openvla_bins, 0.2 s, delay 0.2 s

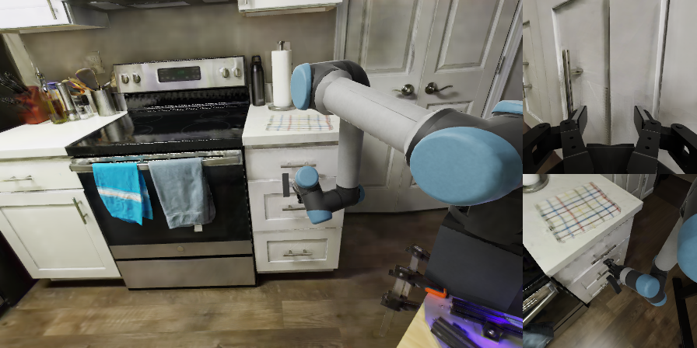R 167 71 1145, 5 22 97, -4 -97 22, 53. Camera 355, -6 -89 -46

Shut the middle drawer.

128 128 129 128 128 128 160
